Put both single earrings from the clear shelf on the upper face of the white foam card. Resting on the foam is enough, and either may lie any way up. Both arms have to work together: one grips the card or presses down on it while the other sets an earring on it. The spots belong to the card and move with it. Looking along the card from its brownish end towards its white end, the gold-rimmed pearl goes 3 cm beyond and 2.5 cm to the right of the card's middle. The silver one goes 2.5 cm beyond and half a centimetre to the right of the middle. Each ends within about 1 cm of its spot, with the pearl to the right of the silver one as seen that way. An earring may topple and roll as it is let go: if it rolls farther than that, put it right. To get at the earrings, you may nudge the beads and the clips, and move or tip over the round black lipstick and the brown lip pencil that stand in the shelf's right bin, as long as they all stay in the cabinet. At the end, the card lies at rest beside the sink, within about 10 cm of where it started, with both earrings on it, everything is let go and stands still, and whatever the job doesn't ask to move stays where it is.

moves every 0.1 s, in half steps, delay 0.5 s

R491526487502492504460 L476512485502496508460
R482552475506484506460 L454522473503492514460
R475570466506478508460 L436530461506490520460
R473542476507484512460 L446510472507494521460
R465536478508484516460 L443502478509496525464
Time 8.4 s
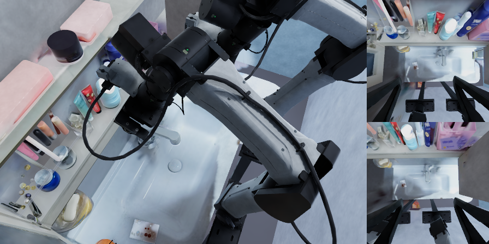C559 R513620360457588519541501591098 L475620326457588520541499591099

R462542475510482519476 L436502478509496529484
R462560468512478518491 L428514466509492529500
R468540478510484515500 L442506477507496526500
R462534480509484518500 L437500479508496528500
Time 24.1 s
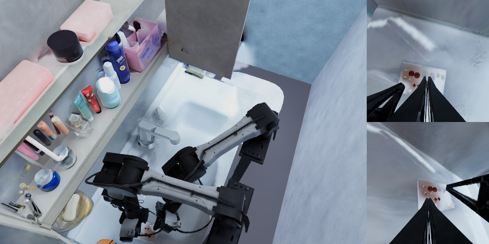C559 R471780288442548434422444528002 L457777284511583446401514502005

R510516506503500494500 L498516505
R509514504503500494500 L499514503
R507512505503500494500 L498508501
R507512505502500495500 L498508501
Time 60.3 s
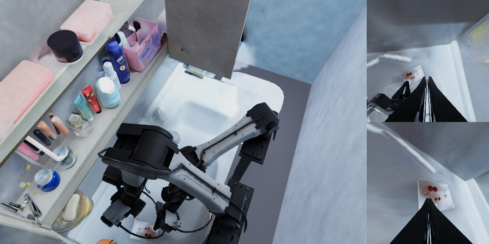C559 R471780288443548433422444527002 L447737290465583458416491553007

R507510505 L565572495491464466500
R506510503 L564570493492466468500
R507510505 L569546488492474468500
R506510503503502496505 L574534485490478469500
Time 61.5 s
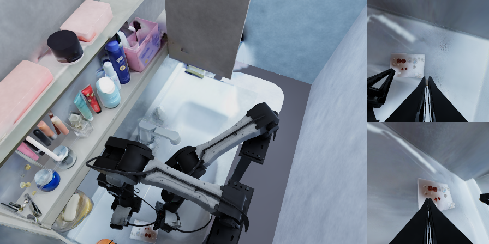C559 R471780288443548433422444527002 L447767294495588452401501513007

R507510505 L561510483490492473500
R507510505 L562504480491494475500
R506510503 L560500481490496476500
R505510504 L556498481490496478500
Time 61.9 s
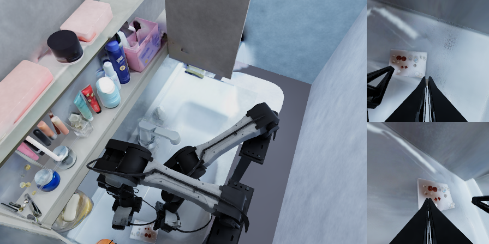C559 R471780288443548433422444527002 L448771295499588452400504508007

R505510504 L556498481490496478500
R506510503 L556498481490498478500
R507510505 L551498482491498480500
R507510505 L543498486492498481500
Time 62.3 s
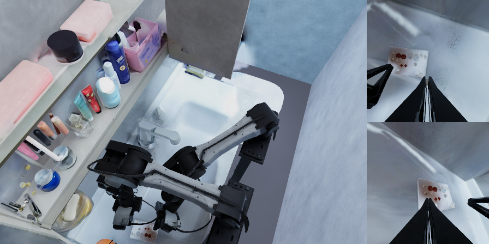C559 R471780288443548433422444527002 L448773295502588452400505506007

R506510503 L531496490494500485500
R505508504 L520494494495500491500
R505510504 L508496498
R505510504
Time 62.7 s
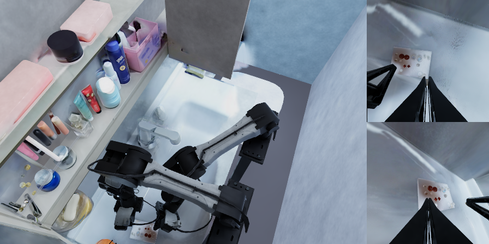C559 R471780288443548433422444527002 L451773295505587451400508504007

R505510504
R507510505 L496498500
R507510505 L496498500
R506510503 L496498500
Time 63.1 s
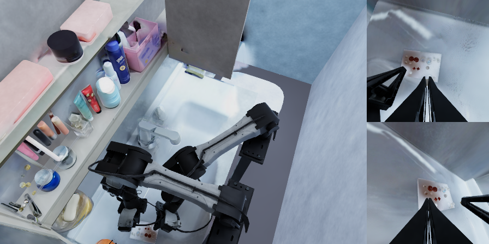C559 R471780288443548433422444527002 L455773293512585449401515503007

R505510504 L496498500
R505510504 L496498500
R507510505 L496498500
R506510503 L496498500
R507510505
R505510504 L496498500
R505510504
R506510503
R507510505
R506510503 L495506498
R505510504 L492514498
R506510503 L492520498
R507510505 L498528496
R507510505 L510532493
R506510506 L513532491
R505508504 L508526489
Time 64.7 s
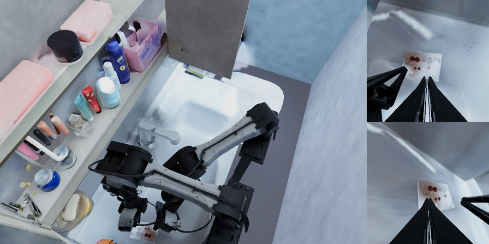C559 R471780288443548433422444527002 L455773293512585449401516503007

R505508504 L505522488
R506510503 L502520487
R505508504 L502522487
R505508504 L502524487
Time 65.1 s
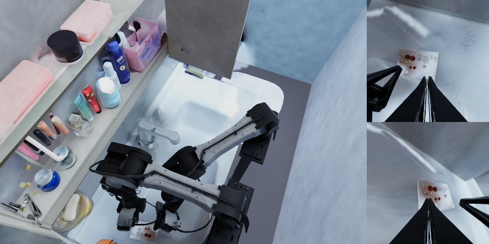C559 R471780288443548433422444527002 L454775294511585449401514503007

R505510504 L503524489
R505508504 L502520490
R505508504 L499516494
R506510503 L501514497
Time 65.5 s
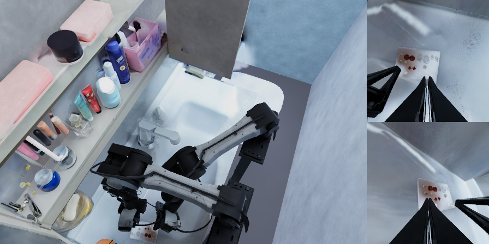C559 R471780288443548433422444527002 L454777294511585449401515503007

R504508503 L501514497
R505508504 L501514497
R507510505 L501514497
R506510503 L499514498
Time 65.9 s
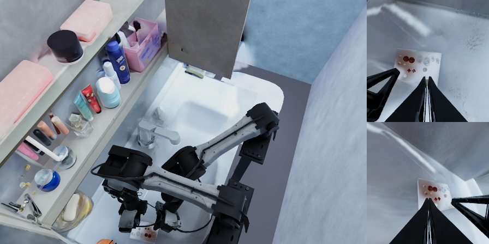C559 R471780288443548433422444527002 L455779292511584448401515504007

R505508504 L498510501
R505508504 L500506500
R505510504
R505508504
R505510504
R506510503 L498504501
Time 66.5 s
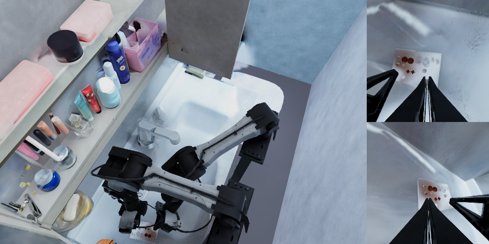C559 R471780288443548433422444527002 L455780292511584448401515504007

R505508504 L498504501
R506510503 L498504501
R506510503 L500504500501500502510
R505508504 L498502501501500502510
R506506506 L500498500500500500506
R505502504 L504492500
R504478503 L504474500
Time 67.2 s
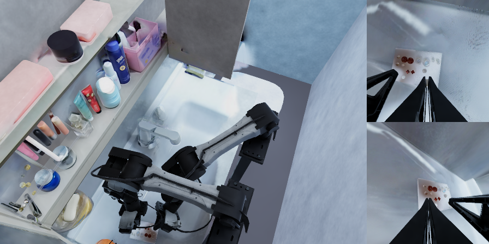C559 R471780288443548433422444527002 L455780292511585448401516504007

R504456503 L504458500
R518450525508502494500 L512434493504500498523
R518446534508502498500 L513416491506500499523
R504438534506500506500 L495406496509502504513
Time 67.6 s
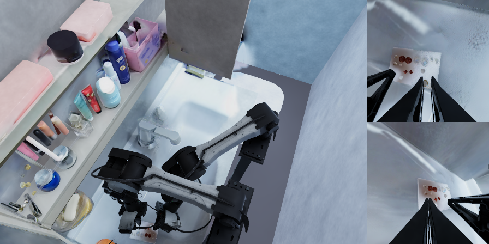C559 R471780288443548433422444527002 L454781292510585449401514504016

R470428507497500520500 L472428506507502510500
R448416492494498528537 L473440510507504510500
R442412485491496530537 L487448505507504505500
R449414489493496529520 L502446499505502502500
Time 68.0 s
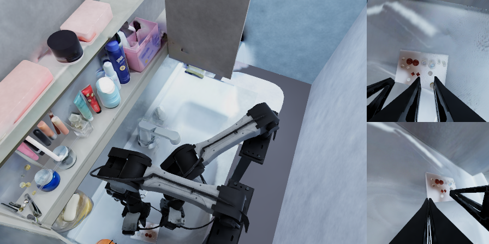C559 R480782294450561438415454524003 L460779290514585449402518503033

R453424489492496527500 L494448501505502502500
R451430485492496527500 L484450504505502504500
R446430479490496528500 L485454506505502504500
R443428478488496529500 L488454504
